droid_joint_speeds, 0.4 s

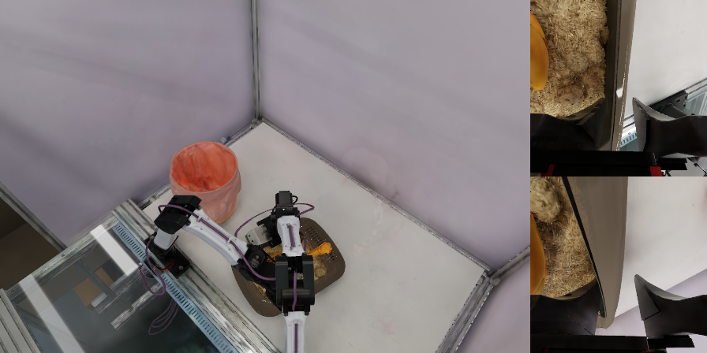R joints 46 123 98 -48 -15 -119, 341 64 60, 2 39 -92, 21 90 38, 51. L joints -72 112 79 -25 -11 -63, 151 -148 68, 35 -44 -83, -18 -90 40, 44. Camera -155 -346 1200, 44 42 -79, 69 -72 0

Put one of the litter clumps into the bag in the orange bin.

[-0.12, -0.20, 0.05, -0.07, -0.06, 0.07, 0.41, -0.01, -0.01, 0.00, -0.01, -0.01, 0.00, 0.48]
